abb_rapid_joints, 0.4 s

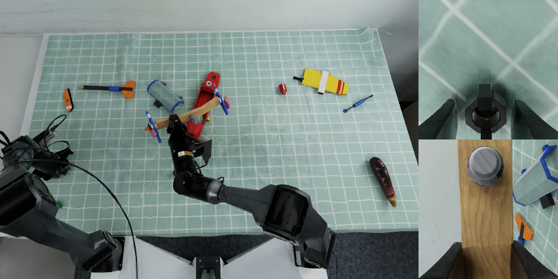R joints 67 116 -74 81 -51 41, 355 95 163, 93 23 -30, -32 2 -95, 30. L joints 38 105 -57 -3 45 -2, 251 485 15, 0 0 -100, 66 -75 0, 35. Camera 6 0 928, 36 -1 -93, -2 -100 0
T_ROB_R: MoveAbsJ [66.6,115.9,-73.9,80.9,-50.6,41.1], vmax, fine, tool0;
T_ROB_R: g_MoveTo 29.9;
T_ROB_L: MoveAbsJ [38.1,105.3,-57.4,-2.9,45.1,-2.2], vmax, fine, tool0;
T_ROB_L: g_MoveTo 35.3;

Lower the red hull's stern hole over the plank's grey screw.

T_ROB_R: g_MoveTo 17.1;
T_ROB_L: MoveAbsJ [38.1,105.8,-57.0,-3.0,44.1,-2.7], vmax, fine, tool0;
T_ROB_L: g_MoveTo 32.8;
